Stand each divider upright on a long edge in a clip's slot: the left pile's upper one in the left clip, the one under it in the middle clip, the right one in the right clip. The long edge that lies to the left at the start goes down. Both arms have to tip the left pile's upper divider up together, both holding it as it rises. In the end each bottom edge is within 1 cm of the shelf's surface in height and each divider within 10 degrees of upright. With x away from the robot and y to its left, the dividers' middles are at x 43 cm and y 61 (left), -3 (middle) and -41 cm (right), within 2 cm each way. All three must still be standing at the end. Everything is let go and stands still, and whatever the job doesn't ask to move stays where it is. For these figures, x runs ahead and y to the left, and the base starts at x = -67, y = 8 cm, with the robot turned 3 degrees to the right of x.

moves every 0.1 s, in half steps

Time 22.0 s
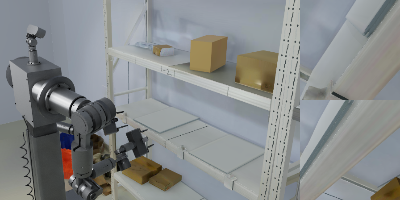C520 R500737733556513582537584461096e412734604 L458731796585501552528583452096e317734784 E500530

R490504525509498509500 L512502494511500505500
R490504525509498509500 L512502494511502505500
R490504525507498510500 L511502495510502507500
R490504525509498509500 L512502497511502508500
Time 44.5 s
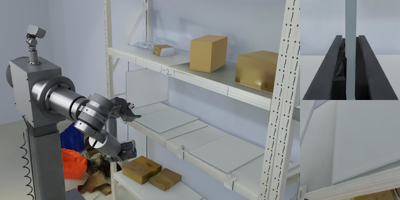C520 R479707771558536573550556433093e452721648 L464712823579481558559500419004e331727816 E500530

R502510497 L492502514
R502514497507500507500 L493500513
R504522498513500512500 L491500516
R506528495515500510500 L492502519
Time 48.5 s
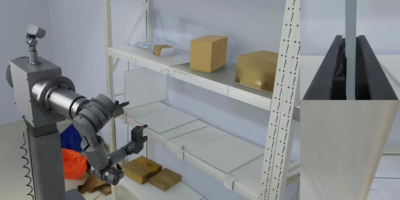C520 R495746772544500590501600500093e434731629 L461712828579481558559500419004e328727819 E500530

R505500503
R505500503
R505500503
R505500503
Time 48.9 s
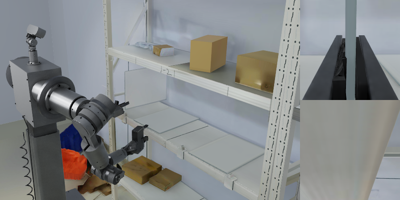C520 R496746773544500590500600500093e434731630 L461712828579481558559500419004e328727819 E500530

R505500503
R505500503
R505500503
R503500502
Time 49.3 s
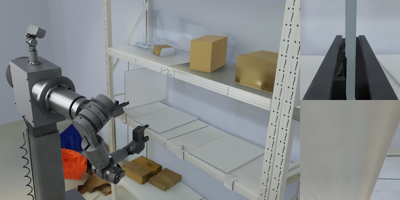C520 R497746774544500590500600500093e435731631 L461712828579481558559500419004e328727819 E500530

R503500502
R503500502
R505500503
R505500503
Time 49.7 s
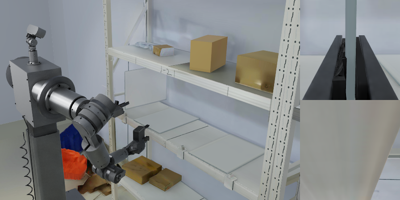C520 R498747774544500590500600500093e436730631 L461712828579481558559500419004e328727819 E500530

R503500502
R503500502
R503500502
hold
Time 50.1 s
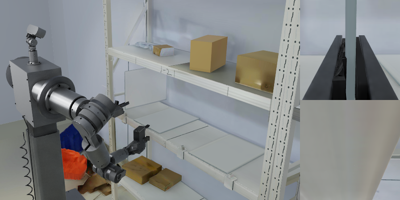C520 R499747775544500590500600500093e436730632 L461712828579481558559500419004e328727819 E500530

hold
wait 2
L500506500
L499510502499500502496
L500514500
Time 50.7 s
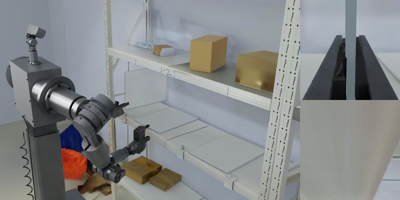C520 R499747775544500590500600500093e436730632 L461714828579482558559500419004e328727819 E500530

L500516500
L498514499
L498514499
L501516498
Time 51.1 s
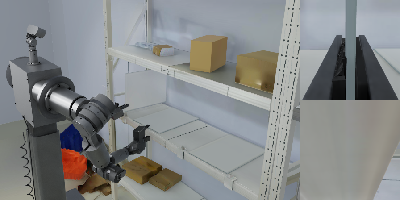C520 R499747775544500590500600500093e436730632 L461717828579482558559500419004e328727819 E500530

L501512498
L500510500
L500512500
L500512500
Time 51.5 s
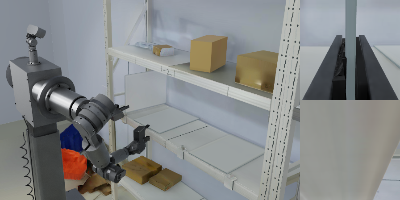C520 R499747775544500590500600500093e436730632 L461720828579482558559500419004e328727818 E500530

L500510500
L500508497
L500508497
L500508500
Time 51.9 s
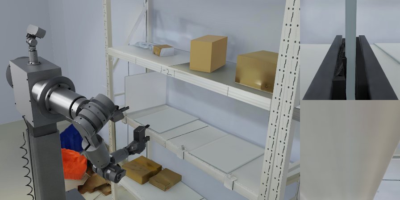C520 R499747775544500590500600500093e436730632 L461722828579482558559500419004e328728818 E500530

L500506500
L500506500
L500506500
L501504498
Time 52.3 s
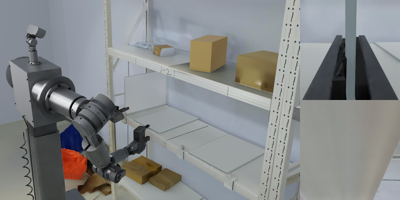C520 R499747775544500590500600500093e436730632 L461723828579482558559500419004e328728818 E500530

L501504498
L500504500
L500504500
L500506500
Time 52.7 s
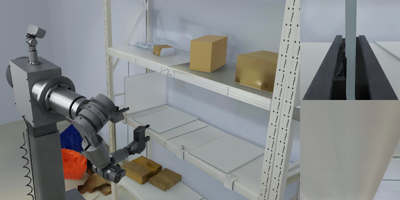C520 R499747775544500590500600500093e436730632 L461723828579482558559500419004e328728818 E500530

L500506500
L500500500
hold
hold
